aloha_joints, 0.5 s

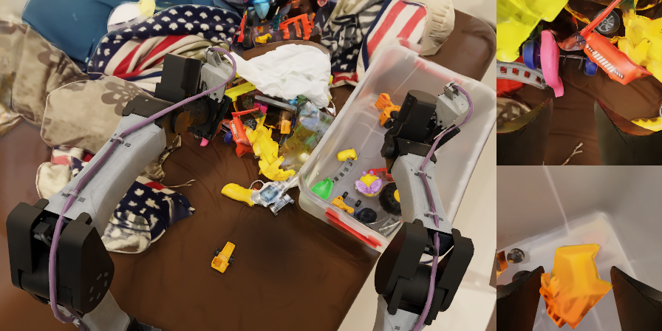R joints 2 149 123 -6 35 21, 662 -301 53, 70 -56 -44, -63 -78 -1, 68. L joints -1 110 90 -31 9 13, 487 204 129, 63 -16 -76, -29 -96 -3, 42. Camera 145 2 770, 38 12 -92, 29 -96 -1
[-0.018, 1.912, 1.579, -0.547, 0.153, 0.230, 0.48, 0.027, 2.593, 2.139, -0.111, 0.618, 0.358, 0.78]

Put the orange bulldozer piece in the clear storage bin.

[0.063, 1.929, 1.499, -0.441, 0.162, 0.197, 0.47, 0.030, 2.627, 2.114, -0.071, 0.643, 0.360, 0.32]
